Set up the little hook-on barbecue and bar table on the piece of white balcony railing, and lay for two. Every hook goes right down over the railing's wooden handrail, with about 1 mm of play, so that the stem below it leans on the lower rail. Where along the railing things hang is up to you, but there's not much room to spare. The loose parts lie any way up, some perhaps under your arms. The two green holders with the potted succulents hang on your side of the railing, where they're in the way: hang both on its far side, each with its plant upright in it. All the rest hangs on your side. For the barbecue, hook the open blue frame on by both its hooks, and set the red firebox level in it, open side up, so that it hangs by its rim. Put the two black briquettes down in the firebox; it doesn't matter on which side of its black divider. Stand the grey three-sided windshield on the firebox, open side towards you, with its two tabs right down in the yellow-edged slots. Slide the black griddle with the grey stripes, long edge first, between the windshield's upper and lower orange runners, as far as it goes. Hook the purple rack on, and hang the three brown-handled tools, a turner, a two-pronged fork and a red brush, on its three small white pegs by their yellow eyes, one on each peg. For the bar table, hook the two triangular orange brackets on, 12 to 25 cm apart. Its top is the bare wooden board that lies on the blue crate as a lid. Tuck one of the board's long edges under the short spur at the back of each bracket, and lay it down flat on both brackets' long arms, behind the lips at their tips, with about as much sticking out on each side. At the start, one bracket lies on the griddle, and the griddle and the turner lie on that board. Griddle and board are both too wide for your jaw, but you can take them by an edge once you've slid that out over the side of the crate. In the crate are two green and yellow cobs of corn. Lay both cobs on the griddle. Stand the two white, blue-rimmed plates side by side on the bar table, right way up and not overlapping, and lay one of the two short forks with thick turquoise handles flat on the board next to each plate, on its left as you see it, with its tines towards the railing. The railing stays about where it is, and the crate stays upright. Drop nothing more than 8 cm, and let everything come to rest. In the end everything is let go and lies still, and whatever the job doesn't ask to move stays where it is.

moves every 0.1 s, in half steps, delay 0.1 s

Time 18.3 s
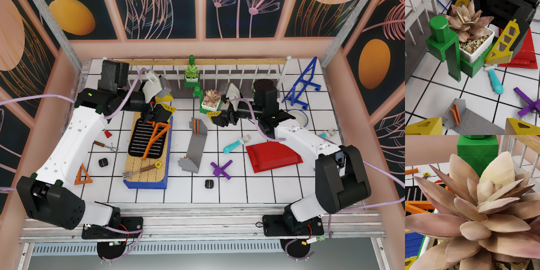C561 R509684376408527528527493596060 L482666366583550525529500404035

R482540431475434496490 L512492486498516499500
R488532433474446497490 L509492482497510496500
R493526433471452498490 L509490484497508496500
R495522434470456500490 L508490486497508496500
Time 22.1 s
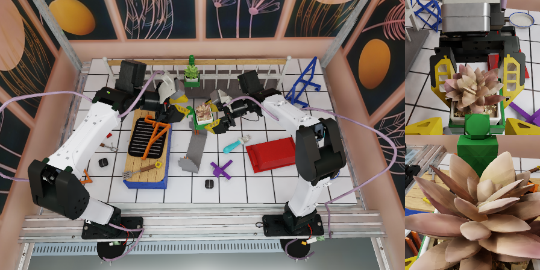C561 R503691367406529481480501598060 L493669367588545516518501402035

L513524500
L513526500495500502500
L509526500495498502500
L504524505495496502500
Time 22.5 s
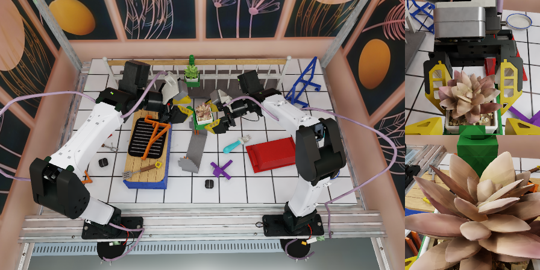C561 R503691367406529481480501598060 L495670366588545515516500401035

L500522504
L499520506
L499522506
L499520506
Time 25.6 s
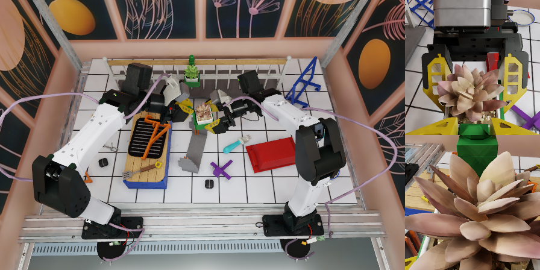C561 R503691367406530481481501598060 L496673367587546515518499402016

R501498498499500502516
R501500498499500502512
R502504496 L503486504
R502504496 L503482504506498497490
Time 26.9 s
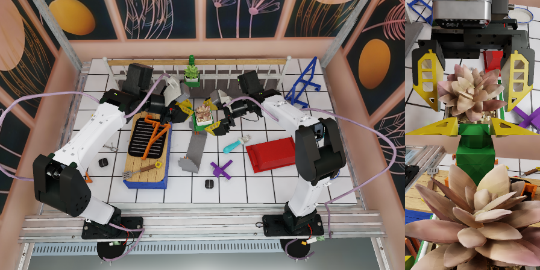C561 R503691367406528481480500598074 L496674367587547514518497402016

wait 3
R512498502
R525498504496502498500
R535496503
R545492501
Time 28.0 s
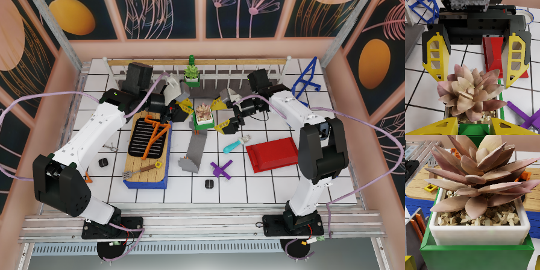C561 R512690369406530483483501598074 L496673367587547515518498402016

R513488500499494502500 L449482511505476503490
R505502498495496502500 L435492520503466504490
R501506498493496501500 L422502540497456505490
R501504503495498502500 L420508552493450505490
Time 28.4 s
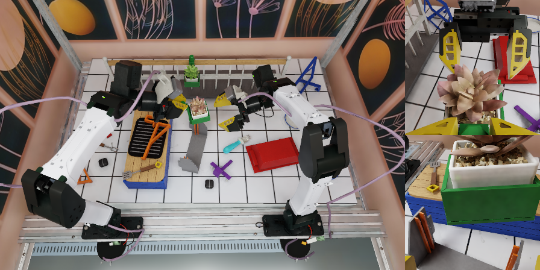C561 R514687369406530483481498598074 L490665367586543525526505403016

R501504503495498502500 L440516548493460505490
R500504504495498502500 L446514558491460504490
R500502504 L447508569493458505490
R501498503 L446502571494460503490
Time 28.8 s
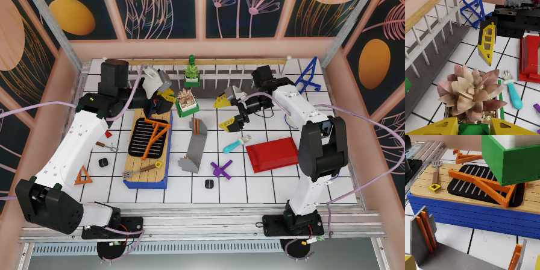C561 R514688369406530482481499598074 L482663371581545538541504409016

R502494501 L443492585496456503490
R502496501 L443492594496454503490
L447502594494456503490
L443504599492454502490
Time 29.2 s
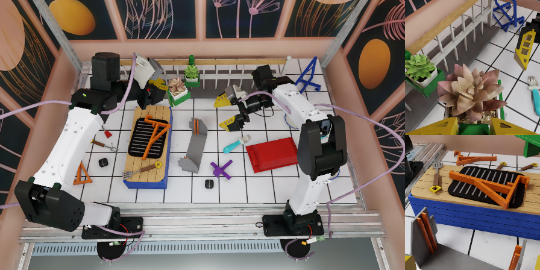C561 R515687369406529481480500598074 L475659379573545551556504417016

L439502601492452502490
L441502593492456502490
L438504594492454502490
L435508597487452502490
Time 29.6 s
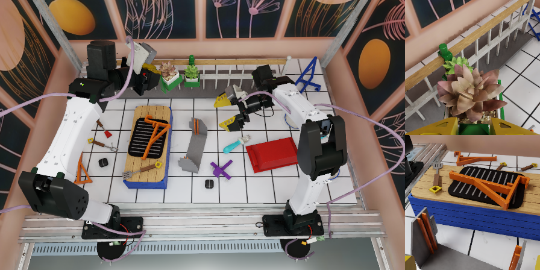C561 R515687369406529481480500598074 L468654391562545564571503430016

L439514588487454502490
L434516589487452502490
L428520588486450501490
L431520586487454502490
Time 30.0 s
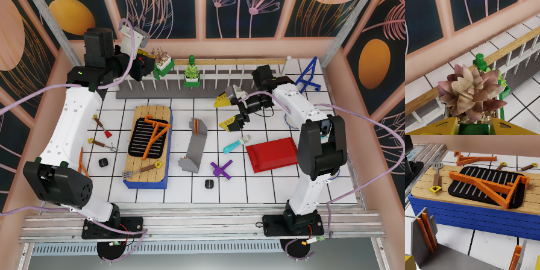C561 R515687369406529481480500598074 L462650401551545574582502443016

L427520590488452501490
L424520591488450501490
L427520586490452502490
L423524588493450501490
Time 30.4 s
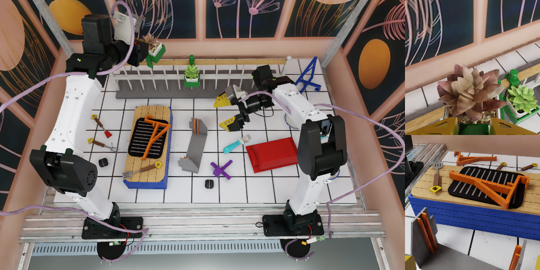C561 R515687369406529481480500598074 L457646410540545580589500455016

L420528591493448501490
L426530587493452501490
L430536596496450500490
L435542601498450499490
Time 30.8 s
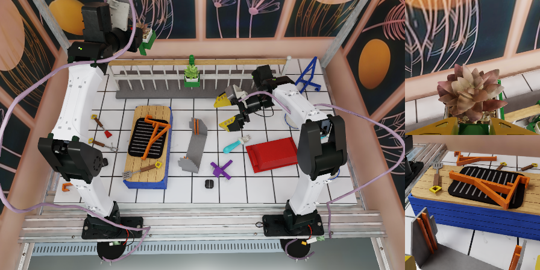C561 R515687369406529481480500598074 L449643422524543587597499474016

L444544588497456501490
L465554590503460499490
L482558593507462499490
L485546578509468500490
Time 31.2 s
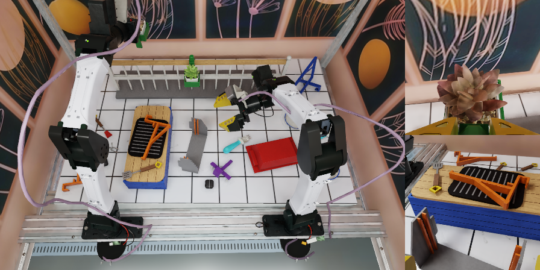C561 R515687369406529481480500598074 L445645432512543590599498488016

L494560570511476501490
L492572557511480501490
L485566549511480501490
L484562525511484501490
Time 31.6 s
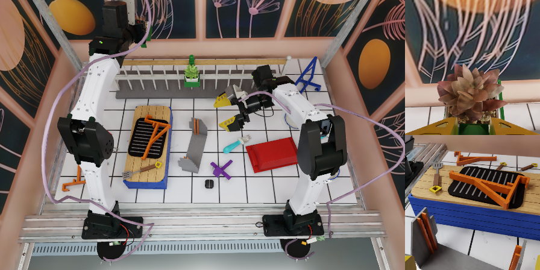C561 R515687369406529481480500598074 L446655440505542591600498495016

L483540507516486500490
L482548495516488500490
L483534489516488500490
L482506495519488499490
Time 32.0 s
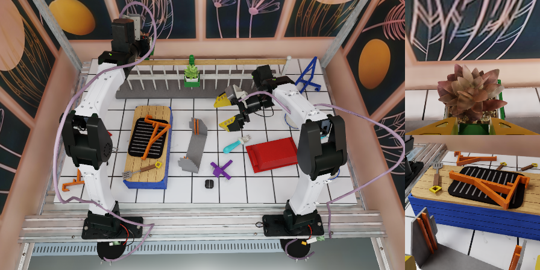C561 R515687369406529481480500598074 L446671439504546589600498496016

L483496502518488501490
L482498504515488501490
L481508501511488501490
L480514499508488502490
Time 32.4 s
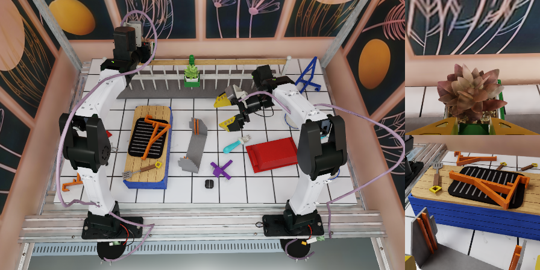C561 R515687369406529481480500598074 L446674438504544590600498496016

L480514499506488501490
L481506501508488502490
L481500501508488502490
L482500499508488502490
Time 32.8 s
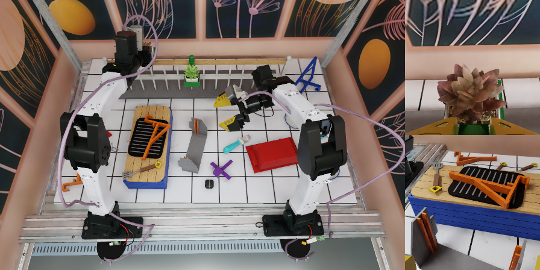C561 R515687369406529481480500598074 L446678438504546589600498496016

L480506499505488503490
L480512496505488503490
L479506498505488503490
L480502499505488503490
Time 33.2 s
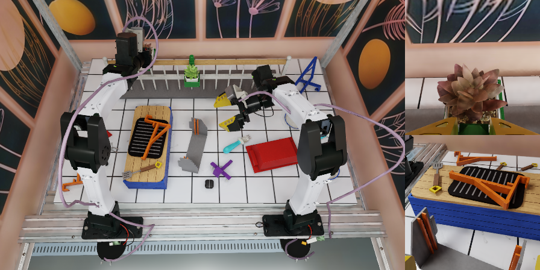C561 R515687369406529481480500598074 L446680437504546589600498496016

L480494499508488502490
L479494500508488502490
L479494500508488502490
L479494500508488502490
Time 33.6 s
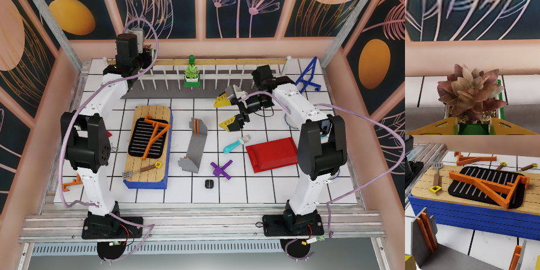C561 R515687369406529481480500598074 L446681437504546589600498496016

L484494500506490501490
L488492501504492502490
L493490501504496502490
L496494500
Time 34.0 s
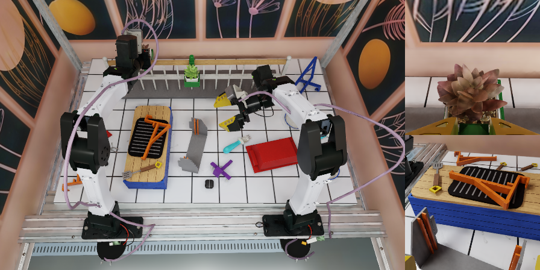C561 R515687369406529481480500598074 L444681437500545590600499501016

hold
hold
L500506500
L500506500
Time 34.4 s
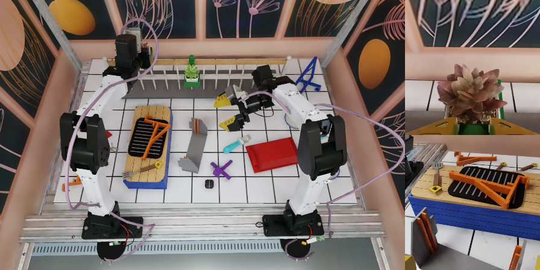C561 R515687369406529481480500598074 L444679437499543590600500501016

L500506500
L500506500
L500506500
L500506500
L502506501
L502506501
L502506501
L500506500
L502506501
L503506499
L503506499
L500506500
L500510500
L503514499
L503522499496500498490
L503530499
L502532501
L502536501496500498490
L501532503
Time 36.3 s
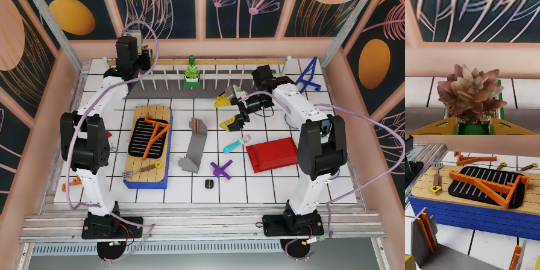C561 R515687369406529481480500598074 L444682437499544590600500501016

L502536501494500499490
L502540501492500498490
L502546501491500500490
L500548500489500499490
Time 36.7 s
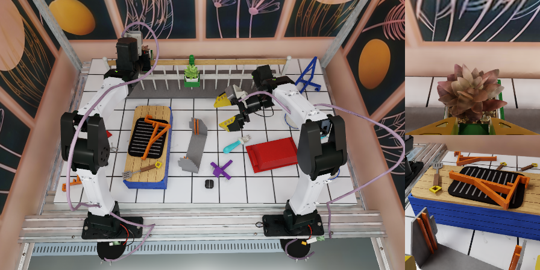C561 R515687369406529481480500598074 L444682437499543590600500501016

L501554498489500499490
L501560498487500500490
L502562496485500499490
L502560496485500499490
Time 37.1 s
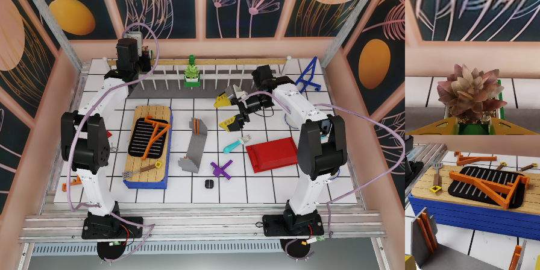C561 R515687369406529481480500598074 L444683437499543590600500501016

L502558496485500499490
L504558497485500499490
L502558496485500499490
L502558496485500499490
L502558496485500499490
L502556496485500499490
L502548496487500500490
